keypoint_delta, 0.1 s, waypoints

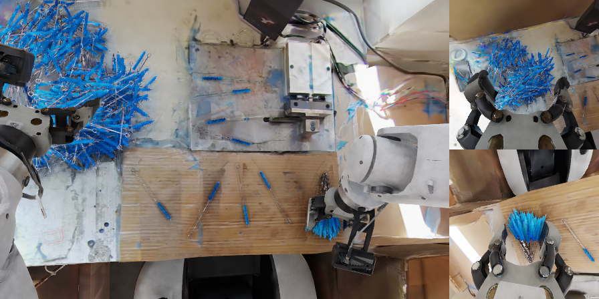R 334 703 -56, 3 90 -43, -97 13 21, 70. L -163 523 151, 16 60 78, 98 1 -21, 120. Camera 722, 17 98 13, 99 -17 0

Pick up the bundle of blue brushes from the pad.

R500506502496500501504500499
